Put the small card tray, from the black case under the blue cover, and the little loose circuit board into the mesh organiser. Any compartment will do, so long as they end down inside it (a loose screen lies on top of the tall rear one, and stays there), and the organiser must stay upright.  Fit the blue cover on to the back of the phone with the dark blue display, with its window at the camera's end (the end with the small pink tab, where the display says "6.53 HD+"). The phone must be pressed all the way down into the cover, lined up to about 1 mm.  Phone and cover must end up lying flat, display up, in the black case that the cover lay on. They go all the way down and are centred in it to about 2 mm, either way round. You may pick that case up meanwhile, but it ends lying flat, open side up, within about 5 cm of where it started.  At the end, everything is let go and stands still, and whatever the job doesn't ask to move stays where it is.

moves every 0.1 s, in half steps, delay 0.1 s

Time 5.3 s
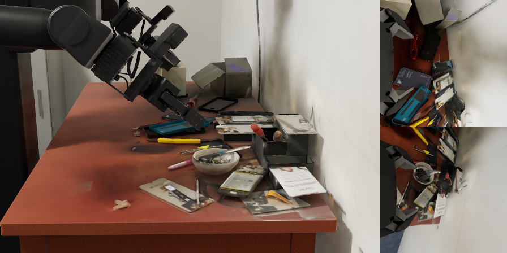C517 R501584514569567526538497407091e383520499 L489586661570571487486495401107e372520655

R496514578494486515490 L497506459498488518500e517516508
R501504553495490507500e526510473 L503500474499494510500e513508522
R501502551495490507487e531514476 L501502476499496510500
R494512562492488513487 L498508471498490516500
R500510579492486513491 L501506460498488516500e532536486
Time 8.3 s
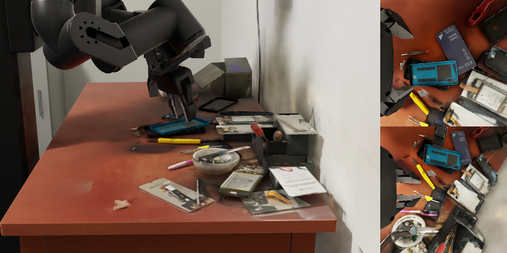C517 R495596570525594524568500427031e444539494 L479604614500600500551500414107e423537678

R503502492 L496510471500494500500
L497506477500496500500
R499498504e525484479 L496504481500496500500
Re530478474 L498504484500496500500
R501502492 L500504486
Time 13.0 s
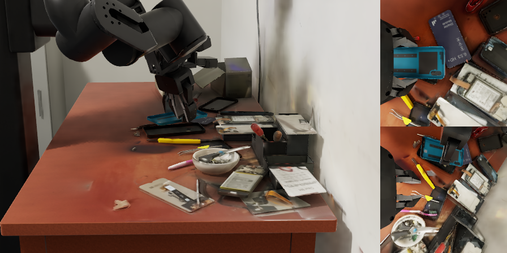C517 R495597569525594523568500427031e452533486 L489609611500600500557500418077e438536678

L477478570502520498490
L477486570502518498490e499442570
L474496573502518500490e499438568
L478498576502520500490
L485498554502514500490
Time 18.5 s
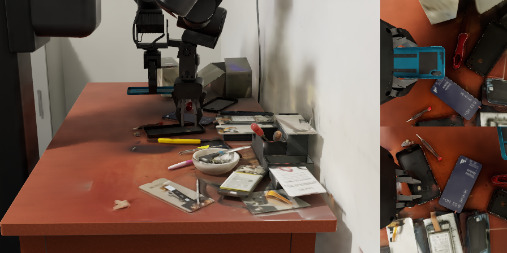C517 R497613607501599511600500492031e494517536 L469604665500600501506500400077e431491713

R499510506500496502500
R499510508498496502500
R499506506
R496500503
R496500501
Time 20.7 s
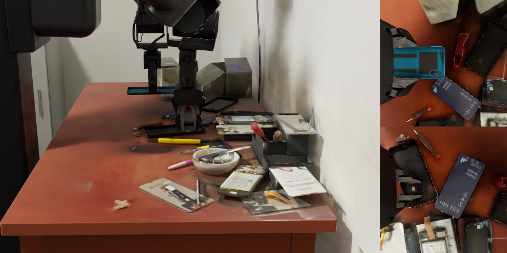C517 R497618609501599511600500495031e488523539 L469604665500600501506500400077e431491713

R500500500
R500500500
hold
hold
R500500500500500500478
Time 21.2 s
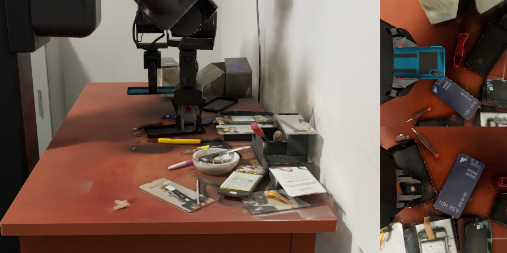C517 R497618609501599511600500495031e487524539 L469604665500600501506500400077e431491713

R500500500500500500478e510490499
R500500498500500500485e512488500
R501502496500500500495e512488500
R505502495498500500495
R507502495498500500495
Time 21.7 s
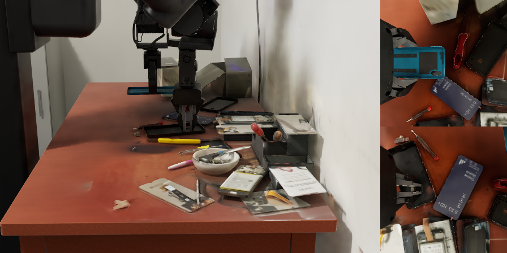C517 R496618610500599511600500495014e487523539 L469604665500600501506500400077e431491713

hold
hold
Re508492499
Re510490499
Re512488500
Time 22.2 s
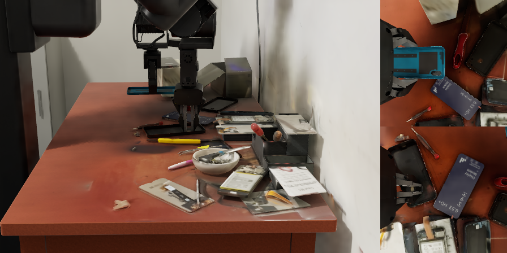C517 R497618610500599511600500495014e486525539 L469604665500600501506500400077e431491713

Re512488500
R503478494500508498490
R509454491501514496490
R515446492503524494504
R521448491503532492500
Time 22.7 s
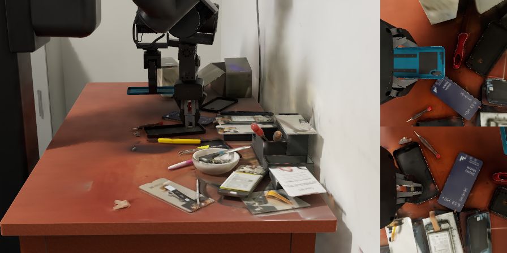C517 R499612607505599509599497488014e485526536 L469604665500600501506500400077e431491713

R522464485505536493490e481520479
R531472482505536493490
R542484469501536492504
R542492469503536492500
R543496467503536492500
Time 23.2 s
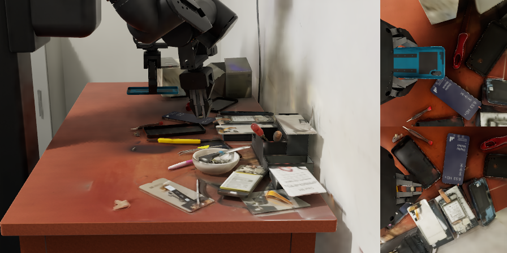C517 R508605601517598507590488459014e479532532 L469604665500600501506500400077e431491713

R542496469503536492490e489508474
R542494471503536490490e500502472
R549494462500536488504
R547494466501536490500
R544496470503536492490
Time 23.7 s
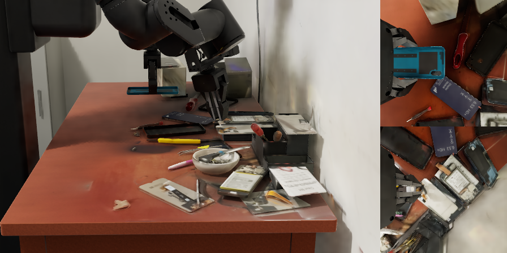C517 R520604592528596501571480432014e475535526 L469604665500600501506500400077e431491713

R545494468503536490490e506496473
R545494466503536490504e510492471
R550492460499532490500
R547492468499534490490
R547494468501536490490
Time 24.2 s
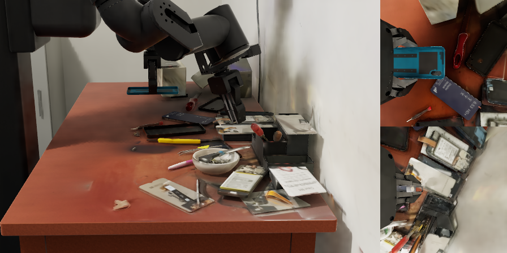C517 R531603583536593492544476414014e474535522 L469604665500600501506500400077e431491713

R544496470501536490504
R549504480503524494500
R545514492502512498490e532480504
R545510496501508496490e536476505
R539506495499504496504
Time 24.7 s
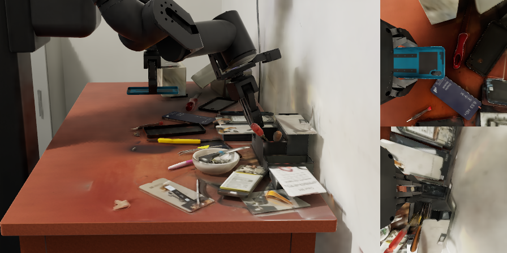C517 R542606577538591485523475406014e476534522 L469604665500600501506500400077e431491713

R527510496
R518510500502502500490
R511510506
R512506504500500498504
R509504505
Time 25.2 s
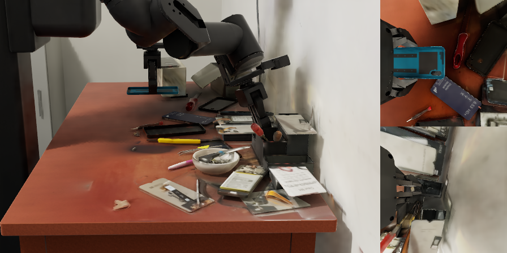C517 R547610575539591484522474406014e480532524 L469604665500600501506500400077e431491713

R509504505500500500490e520486501
R509504505e522484499
R514502500500500498504
R510502499
R506498501500502500514
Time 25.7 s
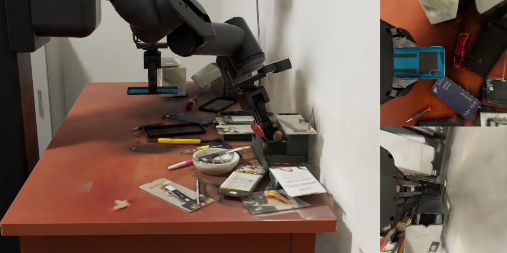C517 R549612575539591484522474406014e482530524 L469604665500600501506500400077e431491713

R506496501500502500508
R505494505500500500505
R503494504
R503494506
R503494506
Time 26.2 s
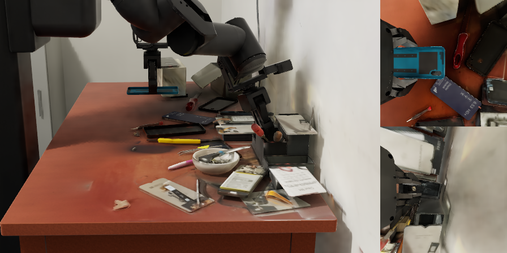C517 R549612575539591484522474406023e482530524 L469604665500600501506501400077e431491713

R501494504
hold
hold
hold
hold
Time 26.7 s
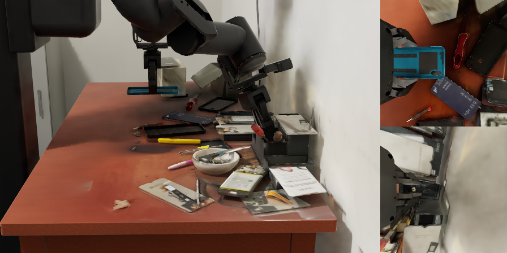C517 R549611576539591484522474406023e482530524 L469604665500600501506501400077e431491713

R479470505
R456440510
R437454516502492502500
R430480513501484506500
R443494506499486506500
R446500511499480506500
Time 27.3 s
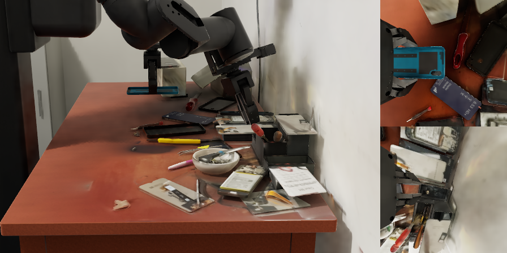C517 R537602579538591486528474408023e478533519 L469604665500600501506501400077e431491713

R433504517497472510500
R452506512497480508500
R452504512499478508500e506494487
R439504516499470510500e508492487
R456502510497478506500
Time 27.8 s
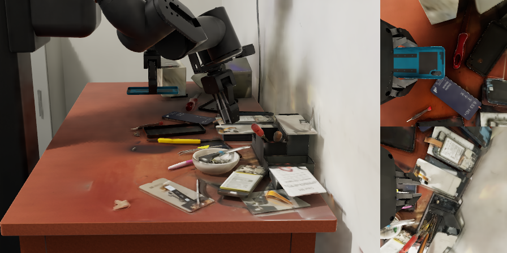C517 R523603582534594492548476416023e476533516 L469604665500600501506501400077e431491713

R456502512497478508500
R442504514497472510500
R454502514497480506500
R451502516499478508500
R437504520499470510500e516490502
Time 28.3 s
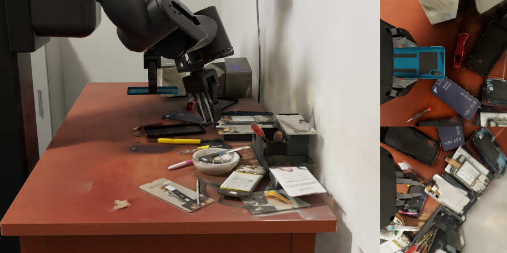C517 R511603585529596496566477428023e477533516 L469604665500600501506501400077e431491713

R453502518499478508500e520486501
R458502511497478506500
R446502515497472508500
R451502516497478508500
R453500518499478508500e524484513
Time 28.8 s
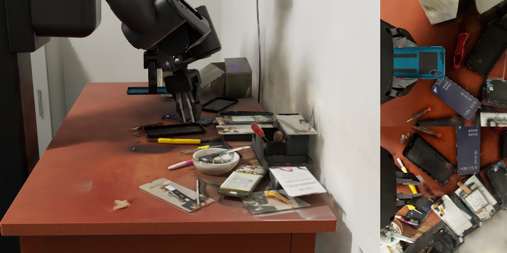C517 R497604590521598500583482447023e480531518 L469604665500600501506501400077e431491713

R441502518497472510500e530478516
R458500513497476506500
R455500516499476506500
R443502519497472508500
R451502518499478506500e523482523
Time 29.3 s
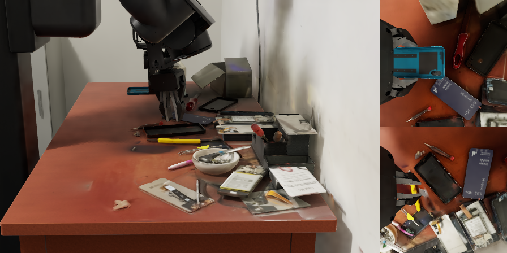C517 R485605593514599501592487464023e483529521 L469604665500600501506501400077e431491713

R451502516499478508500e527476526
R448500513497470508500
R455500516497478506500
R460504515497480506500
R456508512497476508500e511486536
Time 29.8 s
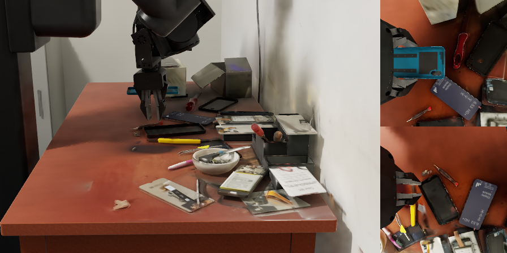C517 R473605597507600502598493484023e486526528 L469604665500600501506501400077e431491713

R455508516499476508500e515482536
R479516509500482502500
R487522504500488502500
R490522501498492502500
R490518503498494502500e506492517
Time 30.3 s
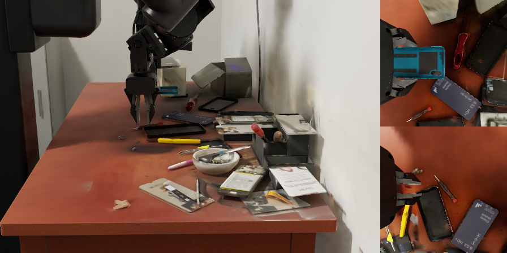C517 R465609599502600501600498499023e487524535 L469604665500600501506501400077e431491713

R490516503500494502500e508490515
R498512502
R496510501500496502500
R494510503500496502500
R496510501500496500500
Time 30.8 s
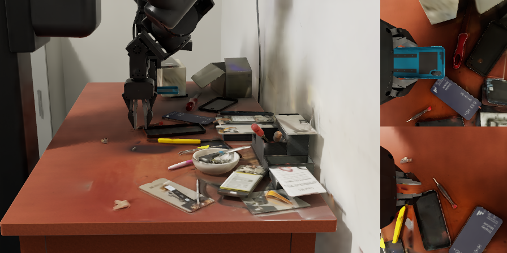C517 R463613600501600501600499503023e488523537 L469604665500600501506501400077e431491713

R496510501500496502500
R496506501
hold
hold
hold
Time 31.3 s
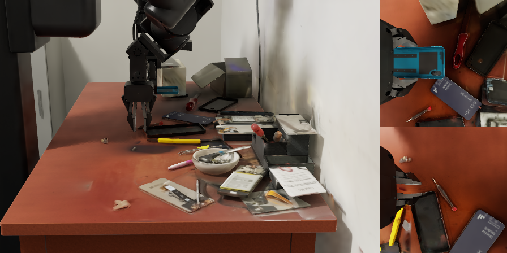C517 R463614600500600501600500505023e487524537 L469604665500600501506501400077e431491713

R476498487
R450496469
R444500466
R444504464498496502505
R446504467500494500505
R446504467
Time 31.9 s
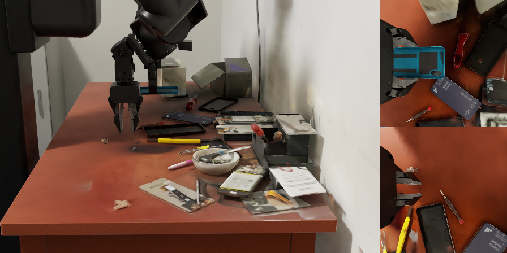C517 R453614594501600501600499506025e485527533 L469604665500600501506501400077e431491713

R468502480
R474504482498496502500
R474504484
R472504482500494502500
R476504485
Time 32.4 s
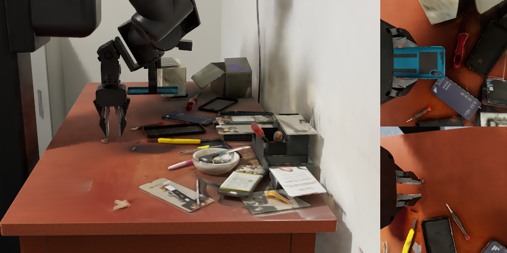C517 R445614589501600501600499510027e482530530 L469604665500600501506501400077e431491713

R482502487500496502500
R485502490
R487502490
R489502490498498500500
R487502490
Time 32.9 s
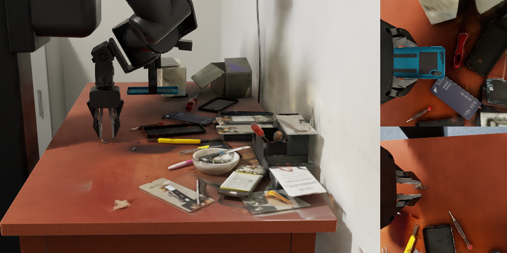C517 R442615586500600501599500512027e481531529 L469604665500600501506501400077e431491713

R487502492500498500500
R489502494
R495502495
hold
hold
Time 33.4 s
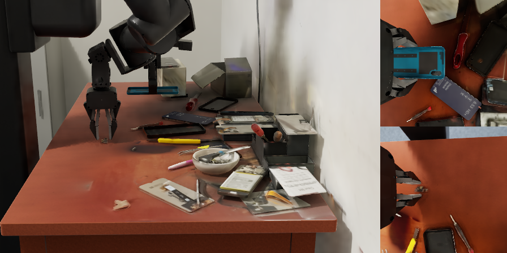C517 R440615585500600500599500514027e480531528 L469604665500600501506501400077e431491713

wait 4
R501502504500498500500
R501506508500496500500
R499506508
R499508504
R500510502
R499510504
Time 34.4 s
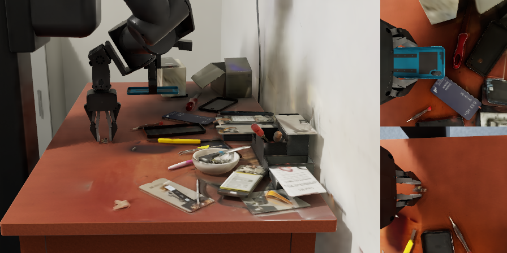C517 R440617586500600500599500515027e480531529 L469604665500600501506501400077e431491713

R497508504
R498508502
R498508502
R500500500
R500500500
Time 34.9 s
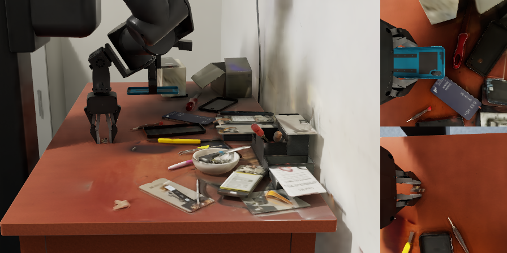C517 R440619586500600500599500515027e479532530 L469604665500600501506501400077e431491713

hold
hold
R500500502500500500482
R500500502500500500482
R502500500500500500487
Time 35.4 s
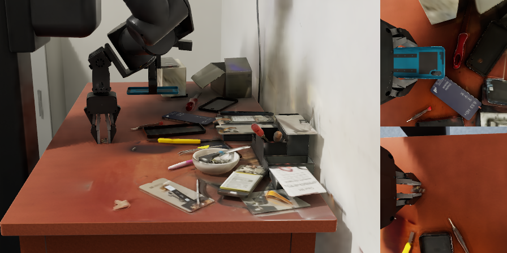C517 R440619586500600500599500515018e479532529 L469604665500600501506501400077e431491713

R500500500500500500494
R500500500500500500494
R500500500500500500494
R510470499500508498490
R520440499501514496490
R542434500505526493490
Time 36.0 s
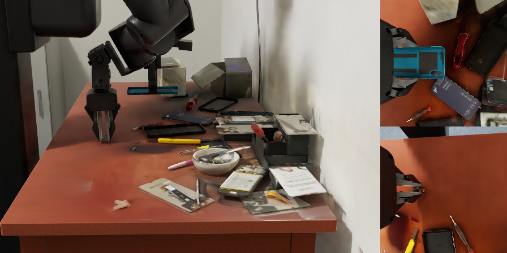C517 R441615586501600500599499512015e480531528 L469604665500600501506501400077e431491713

R563442498506534489490
R573466494503532490490
R575484496505530493490
R563492496503524492490
R563494496503524492490
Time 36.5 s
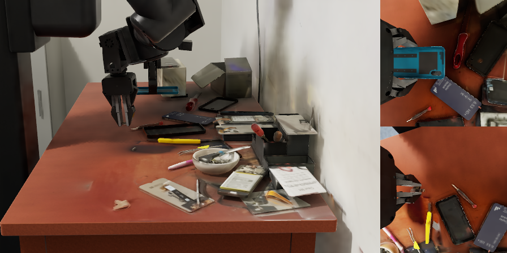C517 R456605585510600502599491486015e483528518 L469604665500600501506501400077e431491713

R569494495503526492490
R568496493503524492490e517478478
R567496495503524492490e519478480
R573496494503524490490
R565496495501522492490
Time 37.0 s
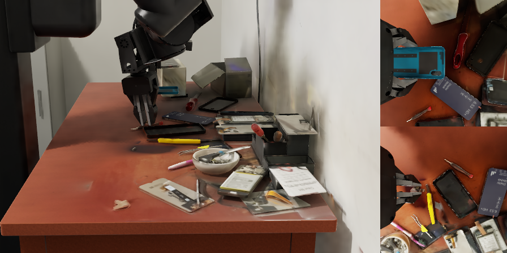C517 R472605584516599502592485465015e486524512 L469604665500600501506501400077e431491713

R565494495503524492490
R571494495503528492490
R566496493503524492490
R565496495503524492490
R572496493503526492490
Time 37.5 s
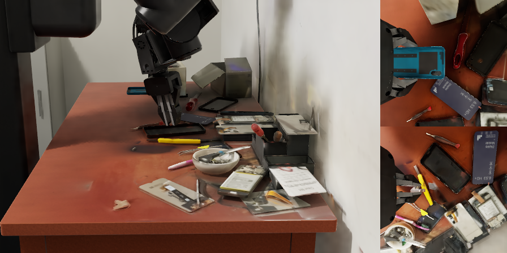C517 R488604582523597500582480446015e487522508 L469604665500600501506501400077e431491713

R565494495503524492490
R565494495503524492490
R572496493503526490490e510488499
R566496493501524492490e512488500
R566494493501524492490
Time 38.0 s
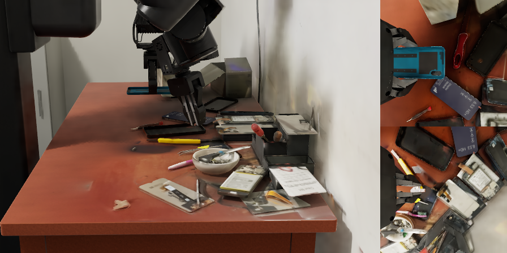C517 R504604581530595496566477429015e488521507 L469604665500600501506501400077e431491713

R569494495503526492490
R563494498503522492490
R563494498503524492490
R569494499505526491490
R563494498503524492490
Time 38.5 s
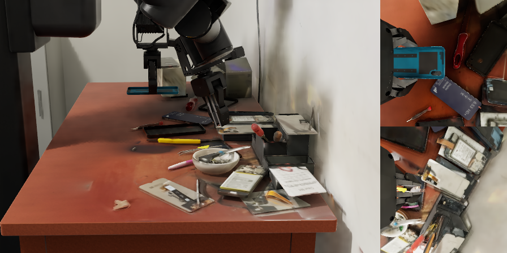C517 R521603578535593491547474416015e489520508 L469604665500600501506501400077e431491713

R561494500503524494490
R568492501505526493490
R563492498503522492490
R559504500503514494490
R556514501503510496490
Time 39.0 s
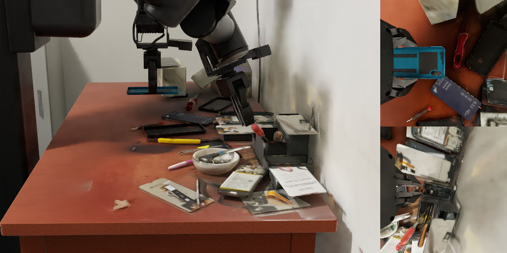C517 R536603577538591485528474408015e490520512 L469604665500600501506501400077e431491713

R553512499500508498490
R542508502500506498490
R526502503
R516508502
R514514502
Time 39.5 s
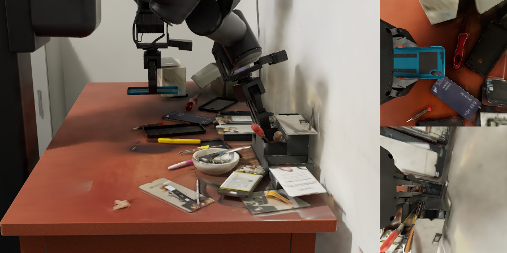C517 R546606576539591484522474406015e492519517 L469604665500600501506501400077e431491713

R512514500
R508512501
R506510503
R506508503
R506508503
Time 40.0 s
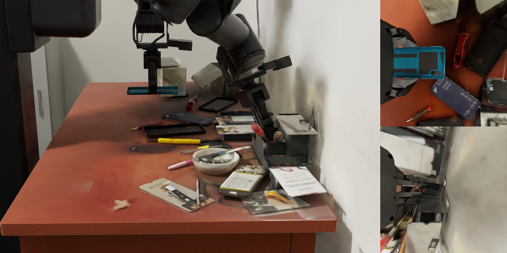C517 R549610575539591484522474406015e493519520 L469604665500600501506501400077e431491713

R506506503
R504506503
R501504504502500500514
R501500504502500500508
R499498504500500500505
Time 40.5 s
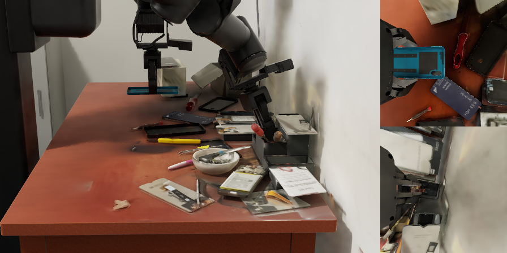C517 R550612575539591484522474406023e493519521 L469604665500600501506501400077e431491713

hold
R499498504
R499498504
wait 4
R485480504 L504500470500498500490
R469458508 L510500441500494500490
R465454507 L513500421496494499490
